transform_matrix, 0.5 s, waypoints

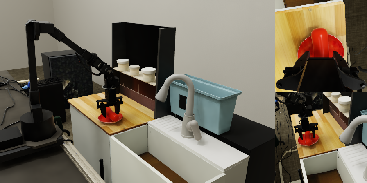R 257 -26 32, 0 0 -100, -99 13 0, 45. Camera -154 -830 427, 52 79 -33, 83 -56 -1
matrix: -0.134 -0.991 0.000 0.257 -0.991 0.134 0.000 -0.026 0.000 0.000 -1.000 0.032; gripper: 0.045

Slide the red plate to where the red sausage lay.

matrix: -0.139 -0.990 0.000 0.256 -0.990 0.139 0.001 -0.047 -0.001 0.000 -1.000 0.041; gripper: 0.056
